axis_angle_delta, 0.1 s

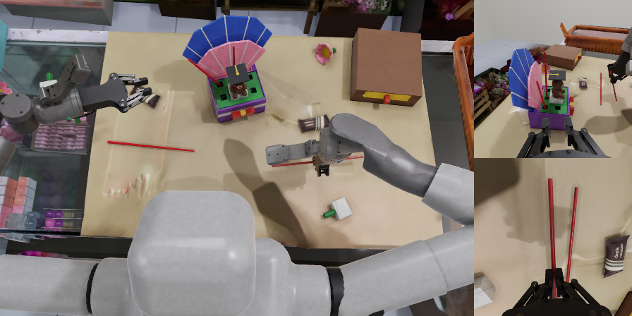R 313 -231 55, 15 2 -99, 98 13 15, 4. L 422 171 234, 37 -90 -21, -92 -39 5, 20. Camera 2 -45 1040, 31 1 -95, 2 -100 -1

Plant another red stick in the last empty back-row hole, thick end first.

right position: 2.0 -1.1 0.7; rotation: 0.62 -0.47 -0.63 8.7; gripper: 0.0
left position: 0.0 0.0 0.0; gripper: 2.0
